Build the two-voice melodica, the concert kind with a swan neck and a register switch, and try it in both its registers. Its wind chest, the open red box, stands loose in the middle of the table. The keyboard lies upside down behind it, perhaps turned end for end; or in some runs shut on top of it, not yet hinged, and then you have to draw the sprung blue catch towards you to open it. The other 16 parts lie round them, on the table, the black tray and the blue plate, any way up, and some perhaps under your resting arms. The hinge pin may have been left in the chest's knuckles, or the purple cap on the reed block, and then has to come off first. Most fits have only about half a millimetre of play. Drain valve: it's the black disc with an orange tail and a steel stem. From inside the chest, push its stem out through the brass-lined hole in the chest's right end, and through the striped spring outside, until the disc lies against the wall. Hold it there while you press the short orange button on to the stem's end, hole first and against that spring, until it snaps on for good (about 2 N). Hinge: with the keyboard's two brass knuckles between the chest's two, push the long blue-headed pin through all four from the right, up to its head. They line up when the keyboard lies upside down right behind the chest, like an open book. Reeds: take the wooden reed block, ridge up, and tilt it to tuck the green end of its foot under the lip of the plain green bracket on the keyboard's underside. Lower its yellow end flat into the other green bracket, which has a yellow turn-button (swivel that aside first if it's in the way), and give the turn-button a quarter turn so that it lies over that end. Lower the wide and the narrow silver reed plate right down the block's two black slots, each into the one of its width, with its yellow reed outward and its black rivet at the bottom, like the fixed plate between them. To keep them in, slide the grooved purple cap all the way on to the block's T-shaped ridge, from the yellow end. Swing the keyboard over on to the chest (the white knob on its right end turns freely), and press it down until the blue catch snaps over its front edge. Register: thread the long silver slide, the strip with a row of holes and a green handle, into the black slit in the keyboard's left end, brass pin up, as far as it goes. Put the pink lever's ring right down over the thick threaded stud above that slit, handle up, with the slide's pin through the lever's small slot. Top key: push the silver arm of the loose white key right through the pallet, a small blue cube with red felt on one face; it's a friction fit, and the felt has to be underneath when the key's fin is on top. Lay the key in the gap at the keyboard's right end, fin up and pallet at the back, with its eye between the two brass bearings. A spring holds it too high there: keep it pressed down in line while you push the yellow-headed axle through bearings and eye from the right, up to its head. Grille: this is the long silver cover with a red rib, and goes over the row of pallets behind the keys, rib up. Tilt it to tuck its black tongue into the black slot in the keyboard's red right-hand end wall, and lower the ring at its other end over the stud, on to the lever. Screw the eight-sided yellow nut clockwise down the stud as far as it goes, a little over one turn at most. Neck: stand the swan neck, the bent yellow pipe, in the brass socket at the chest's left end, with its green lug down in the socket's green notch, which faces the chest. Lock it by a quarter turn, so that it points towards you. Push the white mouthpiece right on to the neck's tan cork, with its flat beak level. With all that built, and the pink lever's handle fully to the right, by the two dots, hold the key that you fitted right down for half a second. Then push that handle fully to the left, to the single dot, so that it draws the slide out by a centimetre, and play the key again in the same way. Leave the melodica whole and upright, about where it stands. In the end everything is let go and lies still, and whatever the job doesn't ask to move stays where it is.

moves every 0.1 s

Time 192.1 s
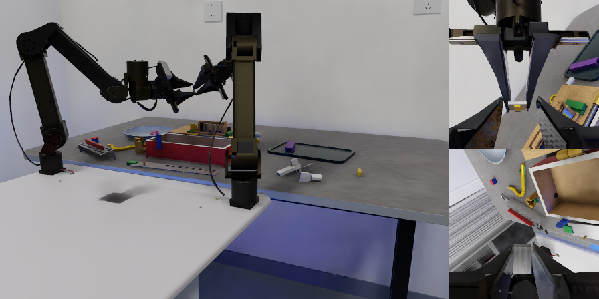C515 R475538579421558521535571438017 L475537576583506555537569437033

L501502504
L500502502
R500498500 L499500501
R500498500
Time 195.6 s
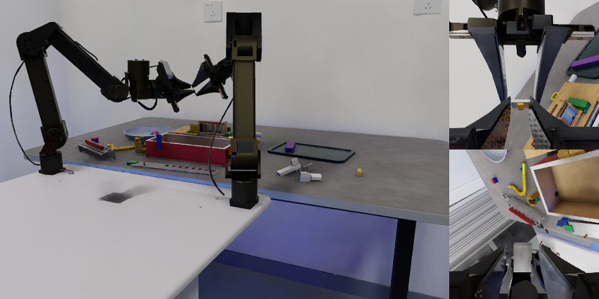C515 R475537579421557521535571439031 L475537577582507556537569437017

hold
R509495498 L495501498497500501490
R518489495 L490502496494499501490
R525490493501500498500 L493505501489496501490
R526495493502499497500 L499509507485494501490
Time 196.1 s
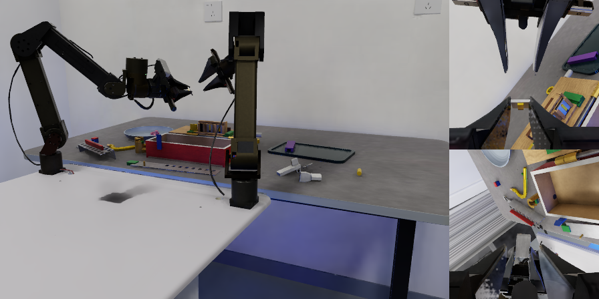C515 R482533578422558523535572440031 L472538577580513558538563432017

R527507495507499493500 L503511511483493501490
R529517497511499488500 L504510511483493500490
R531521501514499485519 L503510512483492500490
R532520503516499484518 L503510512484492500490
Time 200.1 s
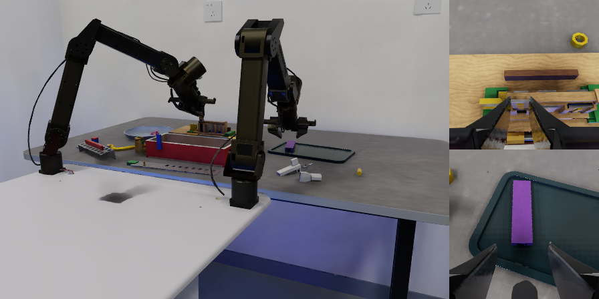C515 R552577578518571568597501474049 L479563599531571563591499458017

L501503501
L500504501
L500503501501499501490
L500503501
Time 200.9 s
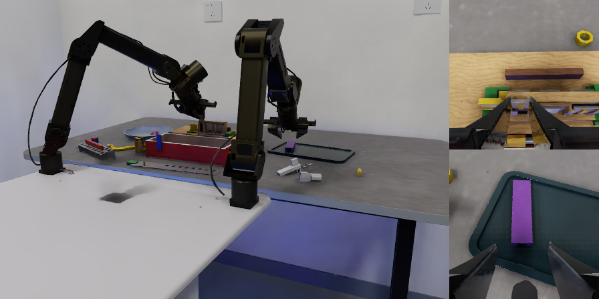C515 R552577578518571568597501474049 L479566599529571565591501459017

L500507500
L500507500
L500507500
L500505500
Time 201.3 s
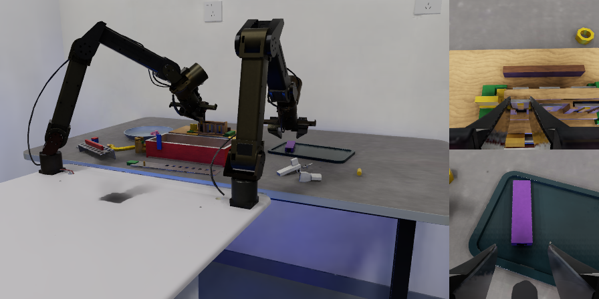C515 R552577578518571568597501474049 L479568599529570565591501459017

L500503500
L500503500
L500503500
L500503500
L500503500
L500503500
L500503500
L500503500
L500503500
L500503500
L500503499
L500503500
L500503500499500500514
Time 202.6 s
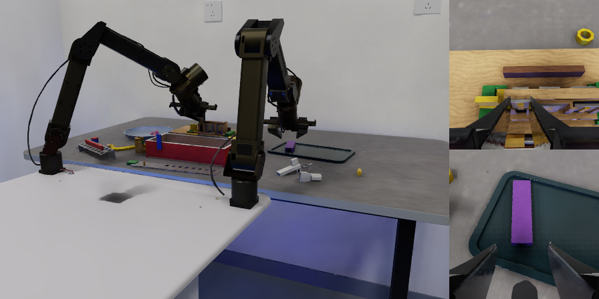C515 R552577578518571568597501474049 L480568599529570565591501459018

L500503500499500500512
L499503500499500501509
L496503501
L495503501
L495503502
L495503501
L495503502
L495503502
L495503502
L495503502
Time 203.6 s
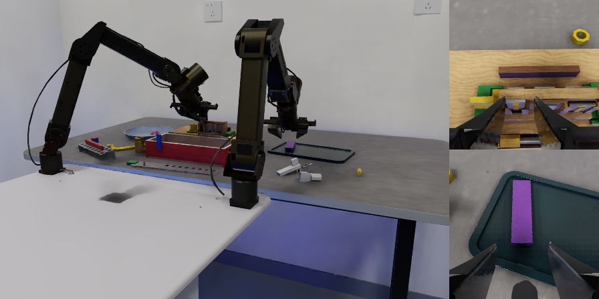C515 R552577578518571568597501474049 L481568599531570564591499458027

L495503502
L496503501
L496503501
L496503501
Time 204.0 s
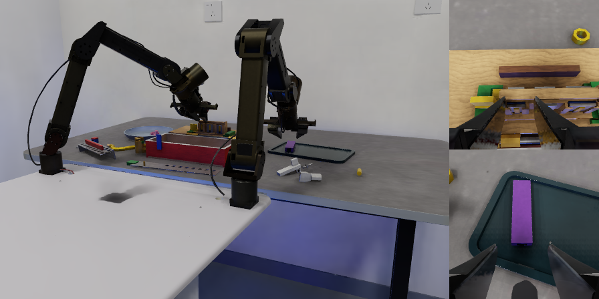C515 R552577578518571568597501474049 L481568599530570564591499458027

L496502502
L496502502
L496502501
L496503501
R501506505500500500494 L493495494
R502513510500500500494 L490487487
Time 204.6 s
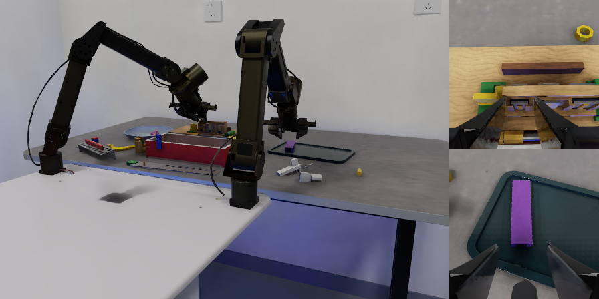C515 R553579579518571568597501474046 L478568598528572564591502459027

R502516512 L486481482501502499500
R501515513 L487476481502505495500
R501512512 L484483485504511492500
R501510509 L482490489505516491500
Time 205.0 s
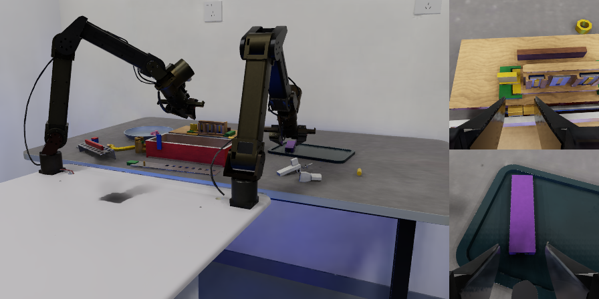C515 R553585583518571568597500474044 L469564592534570563588499453027

R501505506 L493490493505513492500
R500504505 L497488496506512492500
R500504505 L494490494507512492500
R500505504 L494490493507512492500
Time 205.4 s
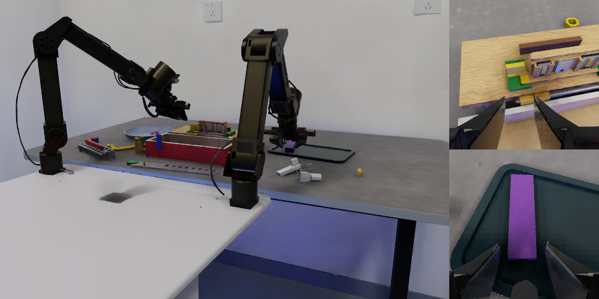C515 R554587585518571568597500474044 L463565591546563562581497442027

R500503503 L499488496506509493500
R500502503 L501488496505508494500
R500502503 L500489495505507495500
R499503503 L499490496506507495500
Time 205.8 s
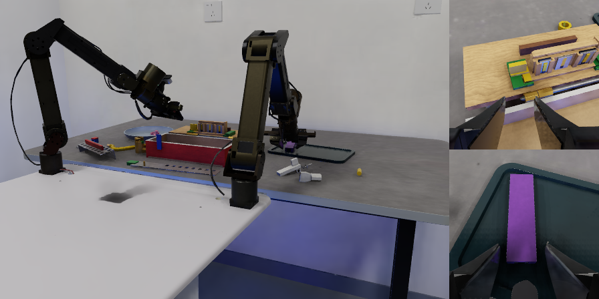C515 R554588586518571568597500474044 L460564591553559561577498436027

R499503503 L500490496506507495500
R499503503 L500489496505507494500
R500502503 L500489496505507494500
R499502502 L501489496504505495500
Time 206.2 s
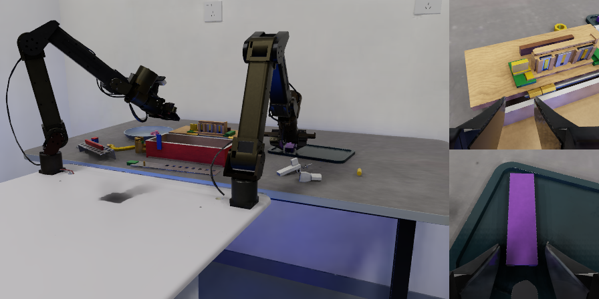C515 R554589586518571568597500474044 L458564590558554561573499432027

L504489496503504496500
L506490497502503496500
L506491497502503497500
L506491497502502497500
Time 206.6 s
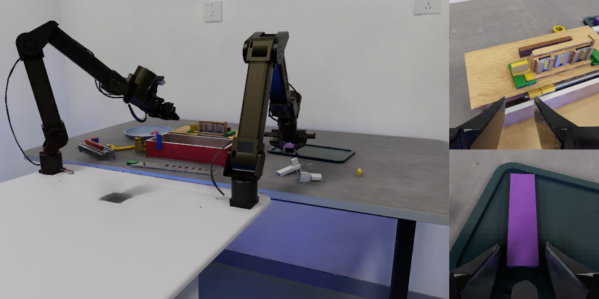C515 R554589587518571568597500474044 L458564590559553561572499431027

L505491496502502497500
L505491497501502497500
L505491497501502497500
L505491497501502497500
L505491497501502497500
L505491496501502497500
L505491496501502497500
L505491497501502497500
L505491497501502497500
R500500500500500500460 L506491496501502497500
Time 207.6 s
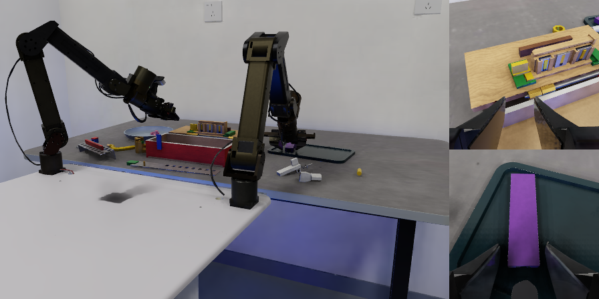C515 R554589587518571568597501474037 L458564590559553561572499431027

R500500500500500500460 L505491496501502497500
R501500500500500500471 L505491497501502497500
R500500499500500500473 L505491497501502497500
R500500500500500500473 L505491497501502497500
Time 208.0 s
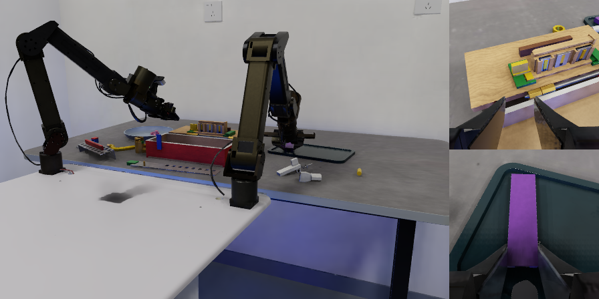C515 R554589587518571568597500474028 L458564590559553561572499431027

R500500499499500500473 L506491497501502497500
R500500499 L506491496501502497500
L505491496501502497500
L505491497501502497500
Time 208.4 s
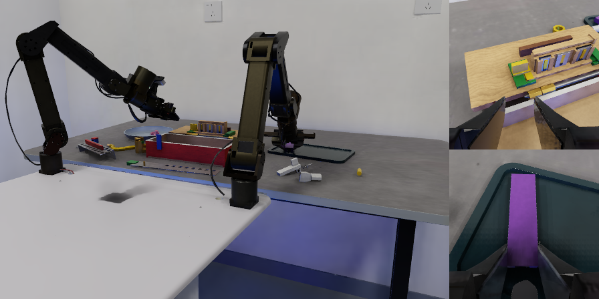C515 R554589587518571568596500474028 L458564590559553561572499431027

L505490497502502497500
L506491496502502497500
L505490497501502497500
L505490498501502497500
L505491497501502497500
